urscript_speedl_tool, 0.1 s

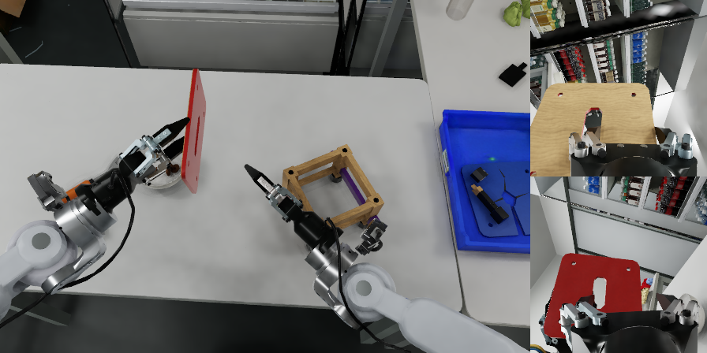R -25 679 356, -71 -14 69, 11 94 31, 88. L -122 577 378, 76 -14 64, 6 -96 -28, 76. Camera 896, 0 89 45, 100 0 0

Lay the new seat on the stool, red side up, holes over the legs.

speedl(in_tool([0.000, 0.000, 0.000, 0.00, 0.00, 0.00]), a=5) # right
rq_move(4) # right
speedl(in_tool([-0.044, 0.019, 0.031, -0.18, 0.01, -0.08]), a=5) # left
rq_move(154) # left
